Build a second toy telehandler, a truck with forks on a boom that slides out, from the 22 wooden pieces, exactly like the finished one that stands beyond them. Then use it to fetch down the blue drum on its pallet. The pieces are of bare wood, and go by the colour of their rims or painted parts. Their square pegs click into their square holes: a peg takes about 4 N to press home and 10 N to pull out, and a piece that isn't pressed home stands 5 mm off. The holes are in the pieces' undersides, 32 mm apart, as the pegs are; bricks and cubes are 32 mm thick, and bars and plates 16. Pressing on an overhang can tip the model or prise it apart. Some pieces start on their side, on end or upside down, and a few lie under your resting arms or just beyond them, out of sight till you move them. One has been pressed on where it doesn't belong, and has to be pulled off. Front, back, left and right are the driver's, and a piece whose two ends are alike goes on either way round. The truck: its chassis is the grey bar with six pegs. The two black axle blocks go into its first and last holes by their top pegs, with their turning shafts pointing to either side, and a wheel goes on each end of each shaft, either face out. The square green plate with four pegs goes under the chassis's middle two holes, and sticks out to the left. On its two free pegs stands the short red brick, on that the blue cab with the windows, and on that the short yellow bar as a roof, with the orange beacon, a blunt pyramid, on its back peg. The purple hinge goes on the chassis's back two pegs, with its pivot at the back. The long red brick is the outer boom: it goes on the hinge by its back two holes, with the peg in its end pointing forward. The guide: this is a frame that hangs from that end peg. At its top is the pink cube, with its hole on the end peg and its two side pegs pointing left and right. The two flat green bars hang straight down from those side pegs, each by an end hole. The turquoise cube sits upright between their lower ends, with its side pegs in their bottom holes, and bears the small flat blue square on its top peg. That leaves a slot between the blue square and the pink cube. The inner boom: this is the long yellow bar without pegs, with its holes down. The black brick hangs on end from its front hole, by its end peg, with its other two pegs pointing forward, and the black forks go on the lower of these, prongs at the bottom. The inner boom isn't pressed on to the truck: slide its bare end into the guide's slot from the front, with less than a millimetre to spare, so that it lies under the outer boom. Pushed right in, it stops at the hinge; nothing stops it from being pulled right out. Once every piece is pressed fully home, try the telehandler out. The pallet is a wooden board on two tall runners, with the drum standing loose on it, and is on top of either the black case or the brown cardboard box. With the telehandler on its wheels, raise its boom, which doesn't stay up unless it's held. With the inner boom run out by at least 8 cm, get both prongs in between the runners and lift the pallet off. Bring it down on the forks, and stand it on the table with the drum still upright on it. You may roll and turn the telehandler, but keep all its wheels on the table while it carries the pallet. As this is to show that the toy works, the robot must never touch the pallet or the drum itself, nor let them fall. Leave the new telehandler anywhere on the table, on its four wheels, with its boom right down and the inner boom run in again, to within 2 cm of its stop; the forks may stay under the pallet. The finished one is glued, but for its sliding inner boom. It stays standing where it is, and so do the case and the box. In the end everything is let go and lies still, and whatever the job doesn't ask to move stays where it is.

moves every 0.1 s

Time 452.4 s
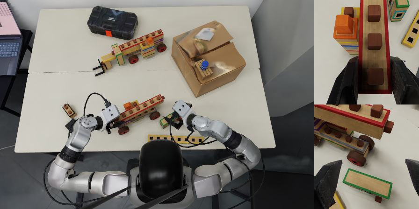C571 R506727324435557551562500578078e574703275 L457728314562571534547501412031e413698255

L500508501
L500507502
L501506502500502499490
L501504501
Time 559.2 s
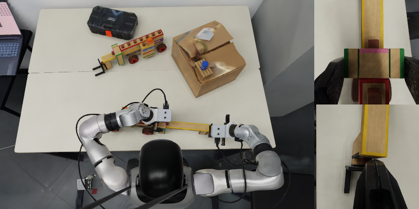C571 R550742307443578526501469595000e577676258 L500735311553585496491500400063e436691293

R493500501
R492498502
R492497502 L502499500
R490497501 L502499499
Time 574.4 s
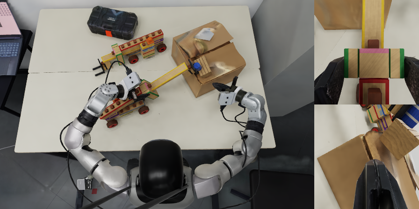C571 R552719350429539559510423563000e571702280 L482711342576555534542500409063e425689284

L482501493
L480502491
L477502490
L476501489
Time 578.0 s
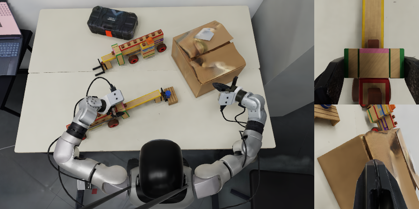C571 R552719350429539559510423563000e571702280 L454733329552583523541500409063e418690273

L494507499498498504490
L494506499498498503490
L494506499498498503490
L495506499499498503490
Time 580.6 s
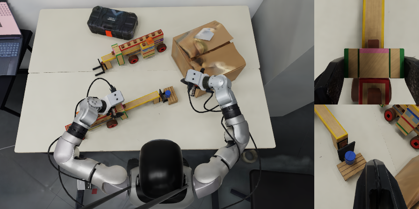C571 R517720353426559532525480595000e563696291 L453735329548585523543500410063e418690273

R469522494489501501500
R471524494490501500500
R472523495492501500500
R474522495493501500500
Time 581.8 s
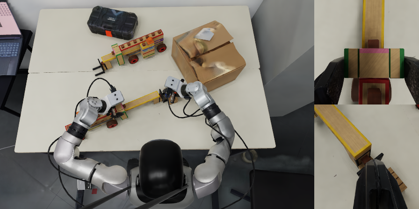C571 R499738349426564522527499596000e553704295 L453735329548585523543500410063e418690273

R494506500
R494506500
R495504500500500500500
R497503500
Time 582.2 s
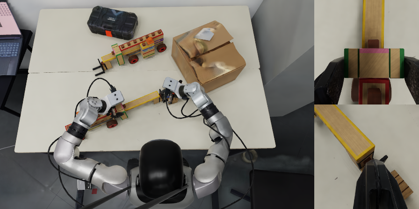C571 R498740348426564521527500596000e552705295 L453735329548585523543500410063e418690273

R499502501
hold
R498500500
R498499500
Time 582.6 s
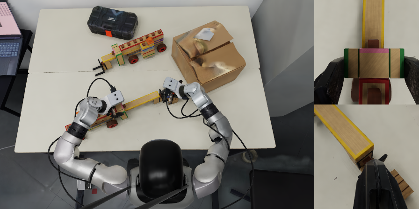C571 R498741348426564521528501596000e552705295 L453735329548585523543500410063e418690273

R498499500
hold
hold
hold
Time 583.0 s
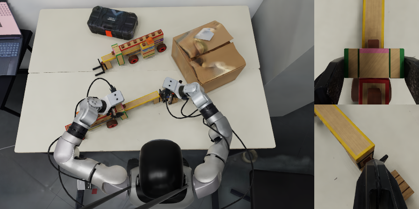C571 R498741348426564521528501596000e552705295 L453735329548585523543500410063e418690273

R496499499
R494500497
R493500496 L501499500
R493501495 L501499500500501499490
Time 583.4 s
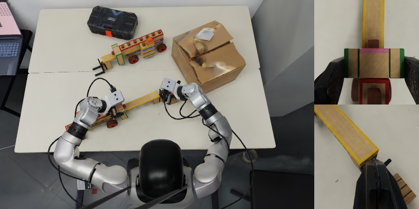C571 R496741348427565521527499596000e552705295 L453735329548585523543500410063e418690273

R495502496
R494501496 L501500500
R492499495498499501500 L502500499
R489499494498498502500 L503499499
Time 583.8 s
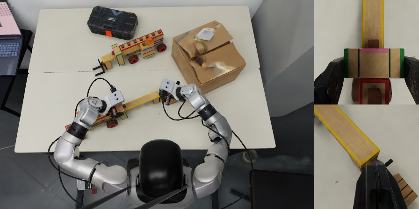C571 R495741347428566523528498596000e551705295 L453735329548585523542500409063e418690273

R487498493498498503500 L502499500
R485497492499497503500 L502499501
R485497492498497503500 L503498501
R487497493498498502500 L503498501
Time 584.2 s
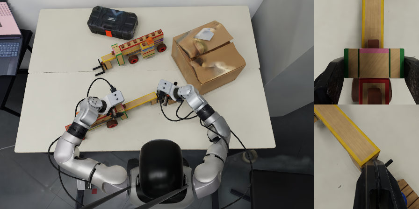C571 R492741346427565521527499596000e550706296 L453735329548585523542500409063e418690273

R487497493498498502500 L503498501501501499490
R488497493499498502500 L503498501
R487497493499498502500 L503498501
R486497492499498503500 L503498501
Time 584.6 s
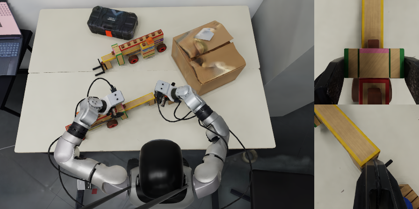C571 R490741345427565521527498596000e550706296 L453735329548585523542500409063e418691273

R487498492498499502500 L502498501
R486497491498498502500 L503498500
R487498492498499502500 L502498500
R487497492499498502500 L502499500
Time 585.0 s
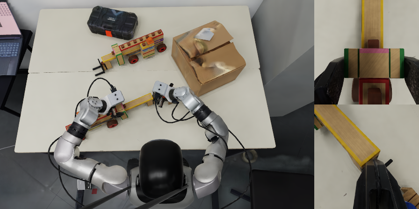C571 R488741345428565522528498596000e549706296 L453735329548584523542500409063e418691273

R486497492499498503500 L502499500
R486498491498498503500
R489498493
R489499492
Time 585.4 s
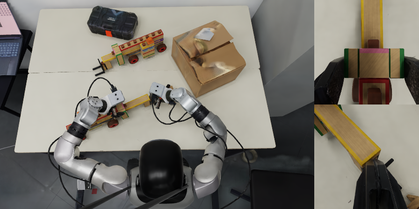C571 R484740343427565521526499596000e547707297 L454734329549584523541501409063e418691273

R488499492
R489499493
R489499494
R490498494
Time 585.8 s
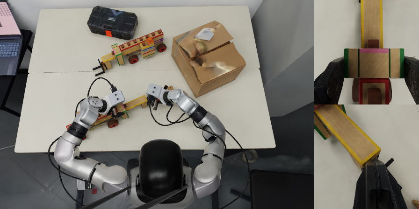C571 R481740342426564521526499596000e546707297 L454735329549584523541501409063e418691273

R490498494
R490498494
R489498493
R489498493
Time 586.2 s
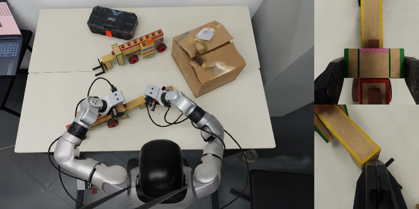C571 R479741340427565521527499596000e545708297 L454735329549584523542500409063e418691273

R488497493
R489498494
R491498495
R491498495
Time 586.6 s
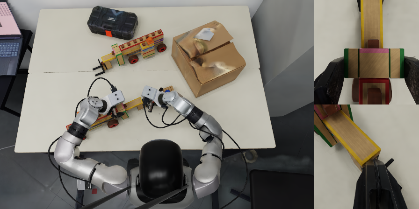C571 R476741339426564521526499596000e544708297 L454735329549584523542500409063e418691273

R490497494
R490498494
R488497493
R487497492
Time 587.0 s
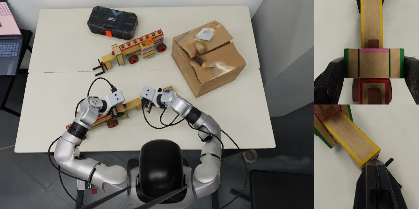C571 R475741339428565522528499596000e542708297 L454735329549584523542501409063e418691273

R486496491499498502500
R486496490499497502500
R493498495499499501500 L499500500
R502500500499501499500 L496501500499498501490
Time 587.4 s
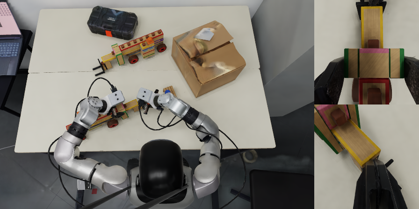C571 R472740337427565520526499597000e541709298 L454735329549584523541501409063e418691273

R502500500 L495501500
R502500500 L495502500
L496502500
L496502499
L497502499
L496502499
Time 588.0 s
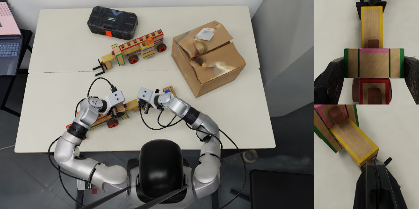C571 R473740337427565521527499596000e541708298 L454735329549584523541501409063e418690273

L496502499
L498501499
L498501499
L498501500
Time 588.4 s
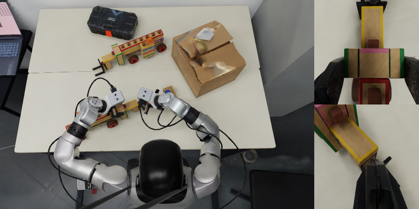C571 R472740337427565520527500596000e541708298 L453735329549584523542500409063e418690273

hold
hold
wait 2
L500500500500500500516
L500500500500500500516
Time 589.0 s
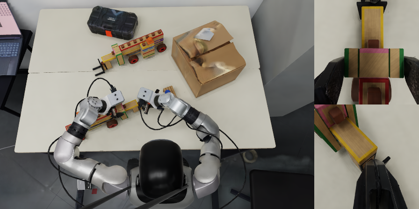C571 R472740337427565520527500596000e541708298 L453735329548585523542500409070e418690273

L501500500500500500513
hold
hold
hold
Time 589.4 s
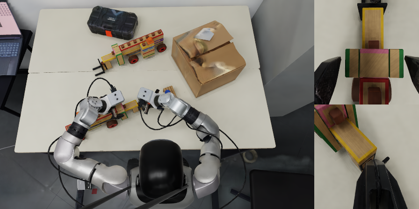C571 R472740337427565520527500596000e541708298 L453735329548585523542500409077e418690273

hold
R505493502 L495492497
R510486504 L490484494
R512471505 L487476489
R511459504 L488473485
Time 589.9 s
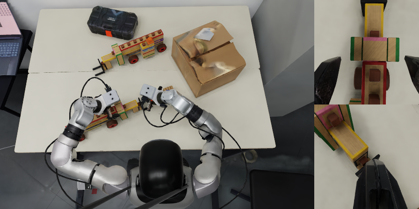C571 R476734339427565521527499596000e543704299 L448729327547585524544501410077e417687269

R502451500 L494472471
R495450495 L500472460
R494469494 L506480463
R497489495 L510490472499502498500
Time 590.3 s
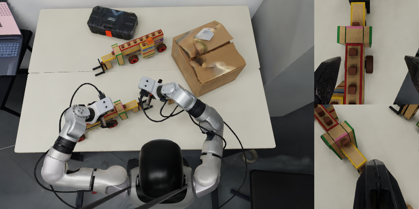C571 R476719339427565521527499596000e542696301 L447720315547585524543502410077e415680258

R499500498 L509497481
L505498485
L505499488
L503499490
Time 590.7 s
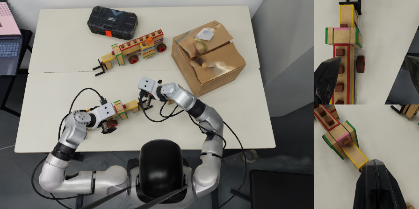C571 R475719339427565521527499596000e542696301 L449718310548585524542502409077e416677253

L502500490
L502500491
L502500491
L502501493
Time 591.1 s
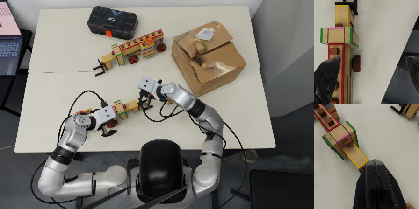C571 R475719339427565521527500596000e542696301 L450717307548585524542502409077e417676251

L500502496
L500502498
L499502499
L499503499
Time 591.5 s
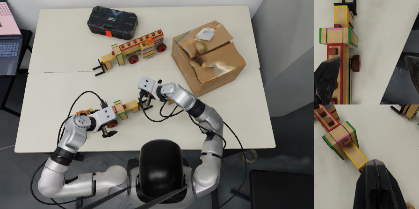C571 R475719339427565521527500596000e542696301 L450717307548584524542502409077e417675250

L499503499
L499502499
hold
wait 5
R501500500500500501540
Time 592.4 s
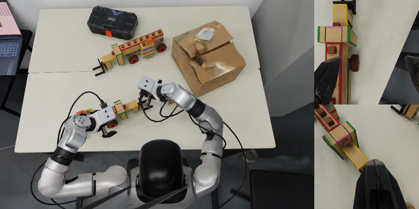C571 R475719339427565520527500596005e542696301 L450717307548584523542501409077e417675250

R500500500500500501540
R500499500500500501540
R500498500501500500539
R500499500501500500526
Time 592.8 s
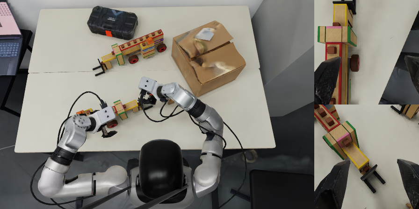C571 R475719339426565520527500596063e542696301 L450717307548584523542501409077e417675250

R500499500500500500511
hold
hold
hold
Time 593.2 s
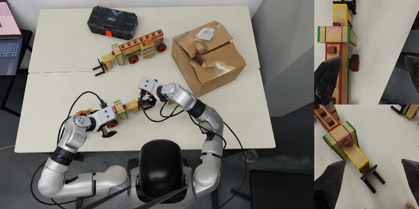C571 R475719339426565520527500596069e542696301 L450717307548584523542501409077e417675250

hold
hold
hold
hold
